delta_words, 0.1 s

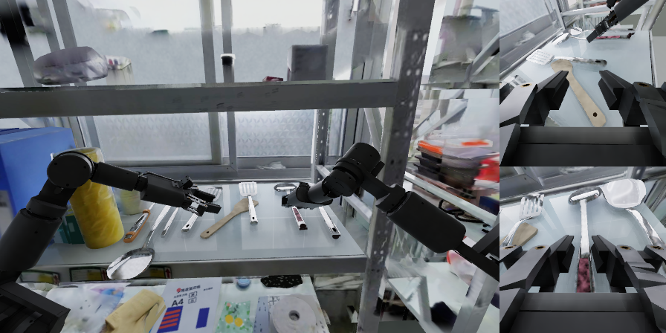R 142 369 664, -10 58 81, 99 16 0, 25. L -116 309 574, 74 51 43, 42 15 -89, 44. Base. Camera 403, -1 32 95, 100 2 0

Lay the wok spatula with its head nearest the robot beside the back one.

R right 1 down 9 tipaway 0 open 15 L right 2 down 11 away 5 tipnear 6 ccw 4 tipright 2 close 1
